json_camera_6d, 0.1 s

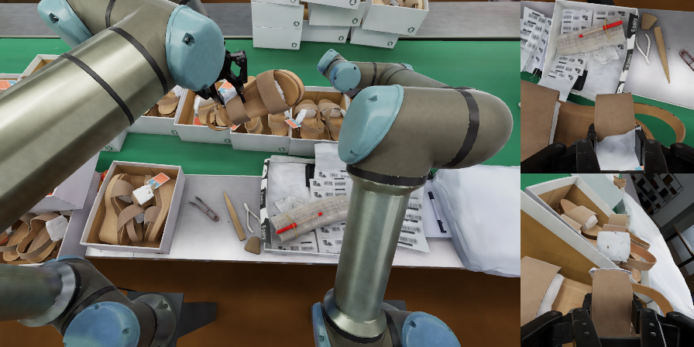R 466 -198 834, 82 52 24, 4 37 -93, 41. L -65 -173 545, 32 44 84, -93 32 19, 40. Camera 770, -1 -47 -88
{"right": {"position": [0.466, -0.198, 0.834], "rotation": [0.573, -0.768, -0.286, 0.037, 0.373, -0.927], "gripper": 0.041}, "left": {"position": [-0.065, -0.173, 0.545], "rotation": [0.179, 0.839, -0.514, -0.929, 0.316, 0.191], "gripper": 0.040}}

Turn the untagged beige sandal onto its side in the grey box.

{"right": {"position": [0.466, -0.210, 0.819], "rotation": [0.650, -0.726, -0.223, 0.123, 0.390, -0.912], "gripper": 0.001}, "left": {"position": [-0.065, -0.173, 0.545], "rotation": [0.180, 0.839, -0.514, -0.929, 0.316, 0.191], "gripper": 0.000}}
